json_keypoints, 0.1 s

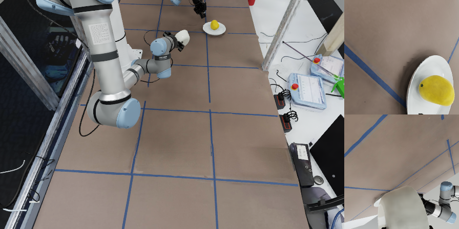R 386 -37 220, 29 85 -45, -75 49 44, 57. L 579 501 67, 44 -47 -77, 53 -56 64, 29. Camera 406 -1126 986, -3 57 -82, 100 5 -1
{"right": {"points": [351.5, -138.7, 273.9, 415.3, -56.1, 203.1, 357.2, -18.2, 237.1]}, "left": {"points": [525.9, 557.1, 158.7, 592.1, 487.5, 82.6, 566.1, 515.0, 50.9]}}

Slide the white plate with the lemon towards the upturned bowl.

{"right": {"points": [348.5, -136.7, 249.6, 402.3, -44.5, 191.8, 368.2, -29.4, 196.2]}, "left": {"points": [525.9, 557.1, 158.7, 592.3, 487.3, 82.8, 565.9, 515.3, 50.6]}}
